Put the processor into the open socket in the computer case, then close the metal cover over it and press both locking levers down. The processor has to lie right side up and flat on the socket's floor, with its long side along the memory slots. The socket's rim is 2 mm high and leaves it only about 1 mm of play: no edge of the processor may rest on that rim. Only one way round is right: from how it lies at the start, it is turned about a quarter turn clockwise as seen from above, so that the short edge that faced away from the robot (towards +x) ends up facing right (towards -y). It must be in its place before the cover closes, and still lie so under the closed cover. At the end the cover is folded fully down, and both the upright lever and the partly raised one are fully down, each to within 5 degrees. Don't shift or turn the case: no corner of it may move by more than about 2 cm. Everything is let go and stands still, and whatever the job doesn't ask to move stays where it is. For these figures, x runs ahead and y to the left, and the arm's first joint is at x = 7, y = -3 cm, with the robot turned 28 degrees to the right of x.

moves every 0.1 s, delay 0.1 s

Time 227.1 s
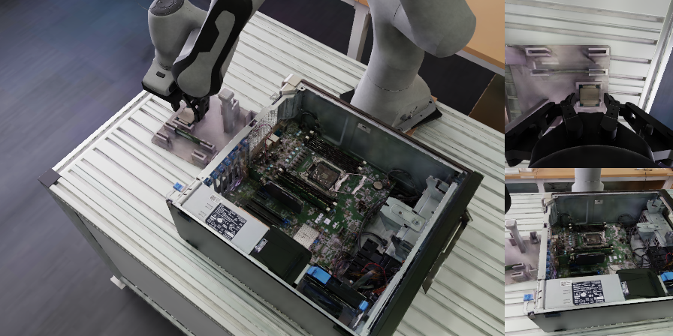C559 R461730433500600500415500552059e537583421

hold
R500499500500500500460
R500500500500500500460
R500500500500500500460
R500500500500500500460
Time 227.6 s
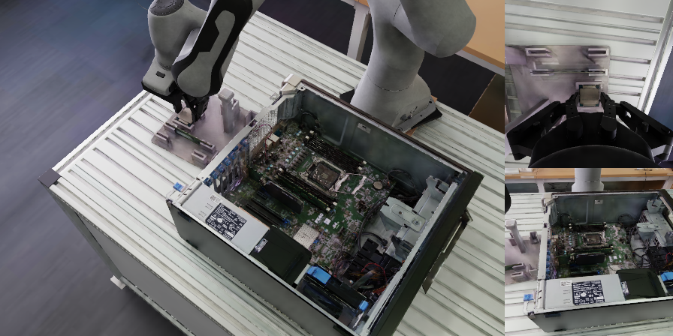C559 R460730433500600500415500552043e537583421

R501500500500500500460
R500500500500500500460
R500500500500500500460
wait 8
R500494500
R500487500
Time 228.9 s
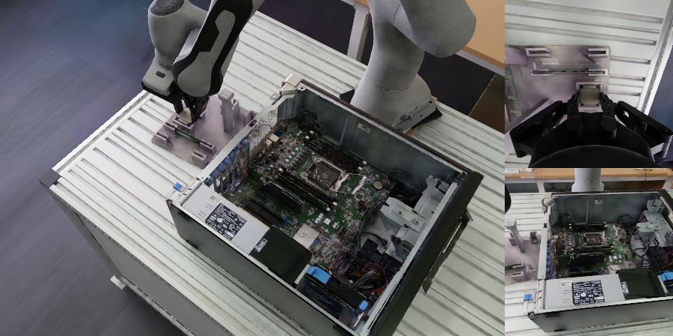C559 R460730433500600500415500552040e538582421

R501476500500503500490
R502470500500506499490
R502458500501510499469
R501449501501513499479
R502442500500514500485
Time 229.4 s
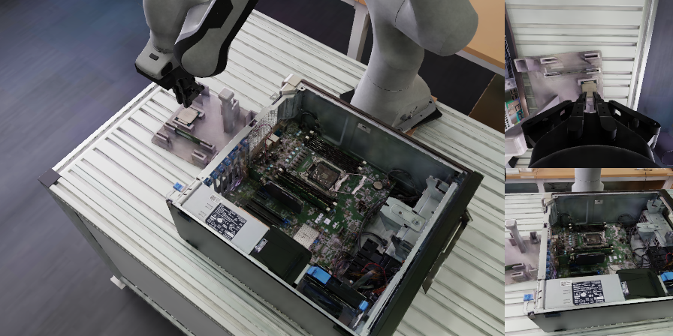C559 R460715433500600500421500562010e547577426

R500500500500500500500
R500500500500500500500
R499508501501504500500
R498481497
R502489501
